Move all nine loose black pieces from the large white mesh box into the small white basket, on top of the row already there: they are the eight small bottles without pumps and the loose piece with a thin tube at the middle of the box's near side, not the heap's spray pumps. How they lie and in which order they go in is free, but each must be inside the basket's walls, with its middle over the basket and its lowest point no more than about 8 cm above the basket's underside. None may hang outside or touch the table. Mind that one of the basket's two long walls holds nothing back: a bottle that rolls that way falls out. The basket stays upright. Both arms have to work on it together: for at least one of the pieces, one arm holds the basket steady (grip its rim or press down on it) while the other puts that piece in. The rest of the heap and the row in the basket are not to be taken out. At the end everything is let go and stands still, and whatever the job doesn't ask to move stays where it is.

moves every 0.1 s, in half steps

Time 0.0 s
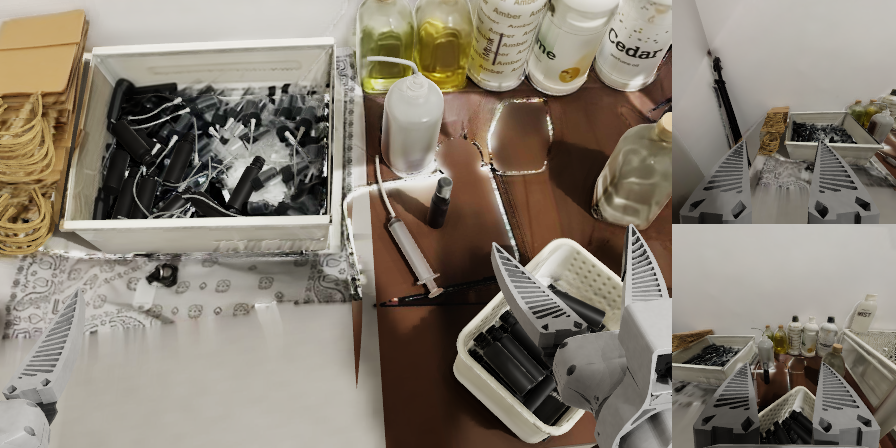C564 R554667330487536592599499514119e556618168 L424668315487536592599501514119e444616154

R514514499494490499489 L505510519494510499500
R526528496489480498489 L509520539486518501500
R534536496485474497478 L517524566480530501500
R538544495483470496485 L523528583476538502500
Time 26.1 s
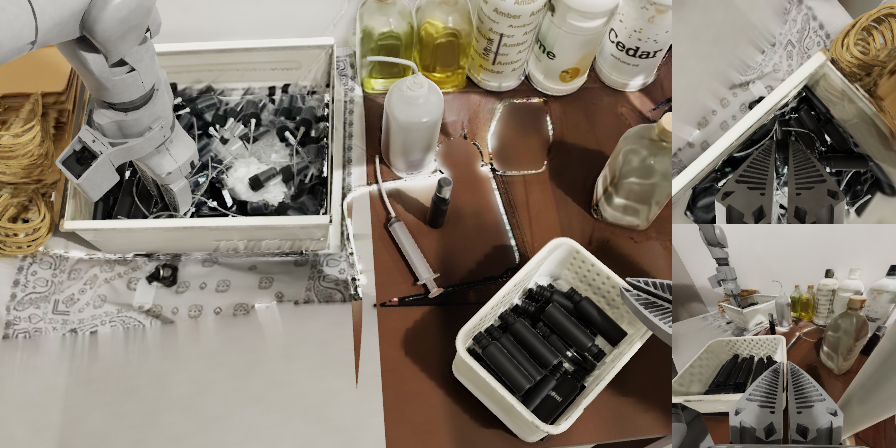C564 R581698329440552560573506568005e600638200 L448718366500600500426500568021e430578309

R499504496 L513416511500496500490
R499504496 L523390511501490498490
R499504496 L544380496501478498490
R499506496 L559384480501466496490e492430483
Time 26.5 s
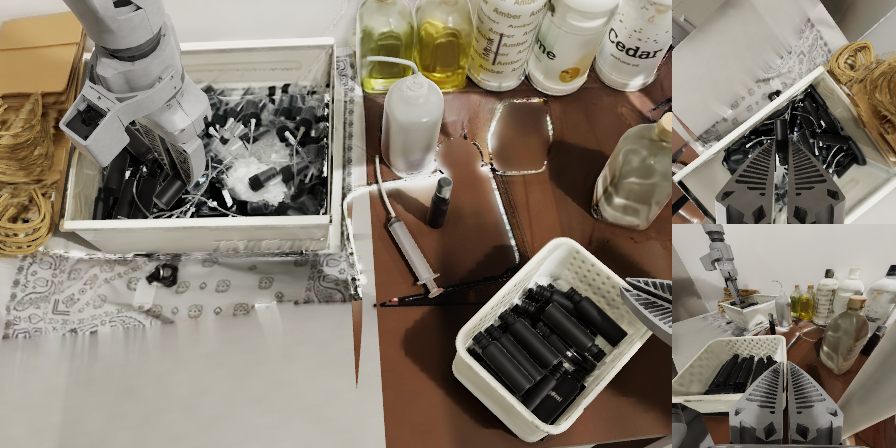C564 R581698329440552560573506568005e600638200 L457698365503600500419502559021e429567308

R499506496 L583408458499458494490e500430484
R499504496 L602420454503450493490
R499504496 L634442440502442491490e499432478
R499504496 L648458423500434492490e497438478
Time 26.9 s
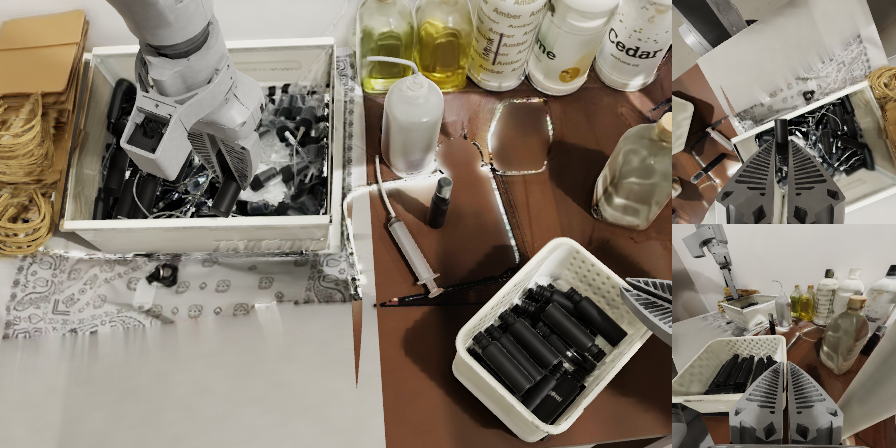C564 R581698329440552560573506568005e600638200 L476688357509600502407508537021e429558305

R499506496 L655474409498430492490e500450482
R499506496 L650486402498432492490e506466488
R499504496 L640496406499436494490
R499504496 L640498414500442492490
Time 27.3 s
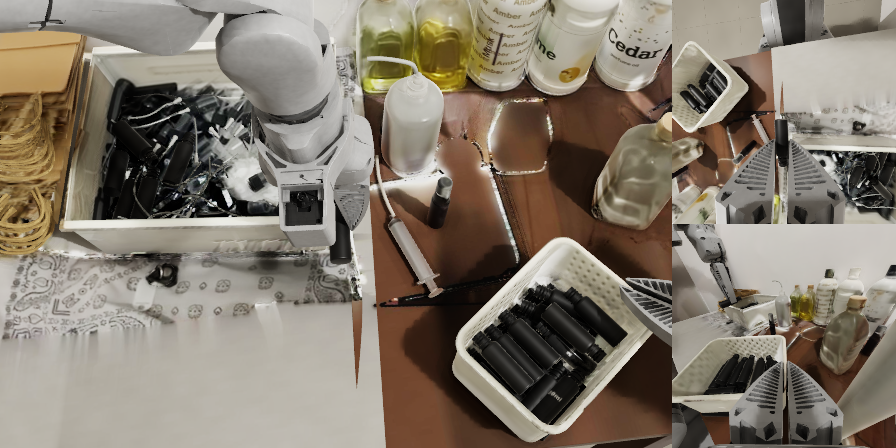C564 R581698329440552560573506568005e600638200 L505685341514599505401515495021e432552304

R499504496 L639502418500446492490
R499506496 L634504422500450492490e561526517
R499506496 L630506423501454494490e574544520
R499504496 L627510421498452492490
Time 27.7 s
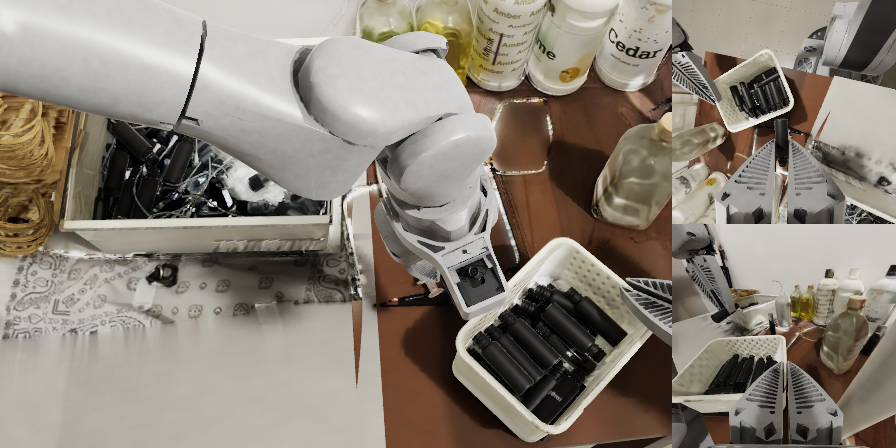C564 R581698329440552560573506568005e600638200 L533684328518598512411521460021e445556306

R499504496 L629512419498452492490
R499504496 L631512418498452492490
R499506496 L610546435499464494490
R499506496 L588580453499474496490
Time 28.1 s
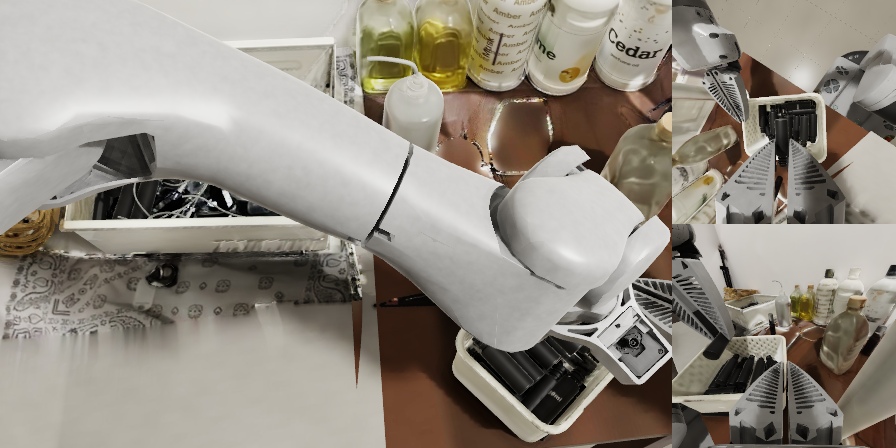C564 R581698329440552560573506568005e600638200 L556689317519597518428526436020e466569306

R499504496 L551592474498488499490
R499504496 L527590485e529578493
R499504496 L516570498e512564497
R499506496 L513556493
